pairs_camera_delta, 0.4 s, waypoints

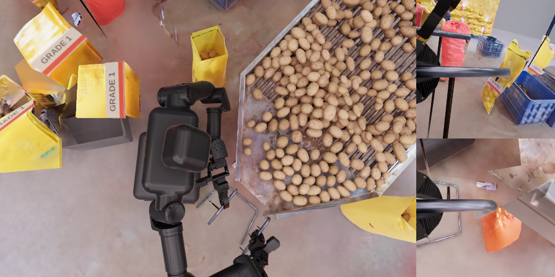R 258 491 1528, 16 -32 94, 74 66 10, 17. L 89 354 1545, 20 95 23, -38 -14 91, 15. Camera 1537, 0 -17 -99

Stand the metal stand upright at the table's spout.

R: position x=-3 y=+3 z=+6 rotation rx=-0.2 ry=-0.2 rz=+0.0 grip=-17 | L: position x=+1 y=+0 z=+6 rotation rx=+0.4 ry=-0.3 rz=-0.2 grip=-15
